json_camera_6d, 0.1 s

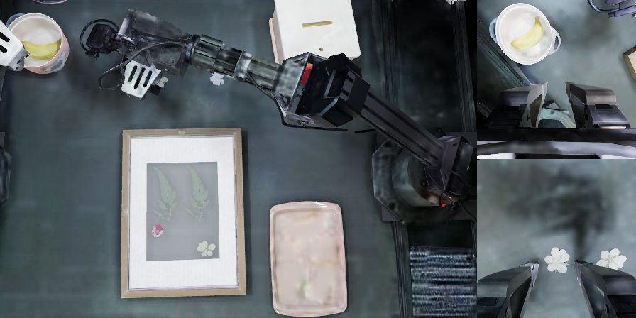R -171 -170 823, -5 14 99, 36 -92 15, 40. L -387 -169 659, -4 14 99, 82 56 -5, 24. Camera 810, 4 -14 -99
{"right": {"position": [-0.171, -0.170, 0.823], "rotation": [-0.933, -0.359, 0.004, 0.355, -0.922, 0.152], "gripper": 0.040}, "left": {"position": [-0.387, -0.169, 0.659], "rotation": [0.565, -0.814, 0.134, 0.824, 0.564, -0.048], "gripper": 0.024}}

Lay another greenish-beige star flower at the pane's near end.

{"right": {"position": [-0.171, -0.166, 0.828], "rotation": [-0.934, -0.357, 0.018, 0.355, -0.922, 0.153], "gripper": 0.035}, "left": {"position": [-0.387, -0.169, 0.659], "rotation": [0.565, -0.814, 0.134, 0.824, 0.564, -0.048], "gripper": 0.024}}
